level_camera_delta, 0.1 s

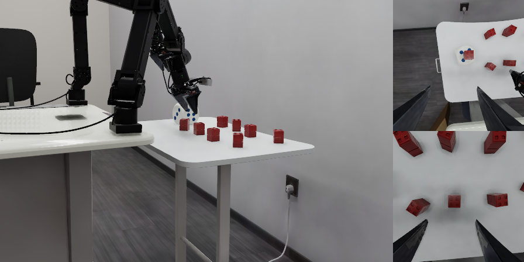R -21 199 1508, 30 95 11, 38 -1 -93, 82. L -124 66 1760, 30 95 11, 35 0 -94, 82. Camera 290, 0 18 98, 100 -1 0

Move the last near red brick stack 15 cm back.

R487476492499501499501 L500500500500500500501
